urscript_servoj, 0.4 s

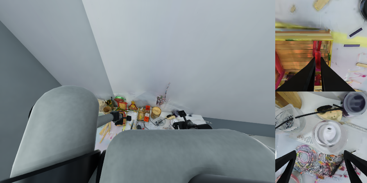R joints 51 37 23 -147 19 63 -13, 304 -278 145, 44 8 -89, 17 -98 0, 89. L joints -14 45 -57 -88 -27 34 -44, 367 224 30, -1 0 -100, -100 -5 1, 9. Torso joints 411. Base. Camera 65 59 788, 69 0 -72, 0 -100 0
servoj([0.8937, 0.6500, 0.4038, -2.5593, 0.3288, 1.0925, -0.2246]) # right
rq_move(2) # right
servoj([-0.2465, 0.7775, -0.9881, -1.5415, -0.4789, 0.5885, -0.7642]) # left
rq_move(230) # left
set_torso([0.411])
set_base([0.000, 0.000, 0.0000])

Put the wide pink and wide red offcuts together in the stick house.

servoj([-0.2507, 0.7935, -0.9928, -1.5816, -0.4789, 0.5951, -0.7642]) # left
rq_move(211) # left
set_base([0.000, 0.000, 0.0003])
